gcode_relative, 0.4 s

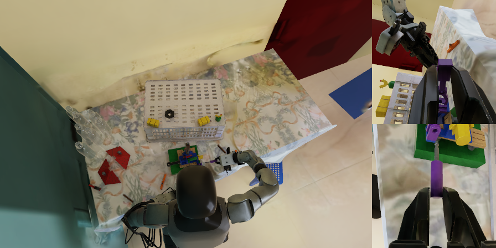R 256 -135 76, 11 73 -67, 96 10 27, 11. L 144 -48 94, 38 -92 -8, -27 -2 -96, 13. Camera -43 47 1163, 43 -3 -90, -6 -100 0

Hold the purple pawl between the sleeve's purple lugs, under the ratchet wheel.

T1 G91 G1 X0.2 Y-0.7 Z0.2 A0.0 B0.0 C0.0 S0.0
T2 G91 G1 X9.1 Y-5.9 Z5.2 A-0.8 B-2.2 C1.0 S0.0
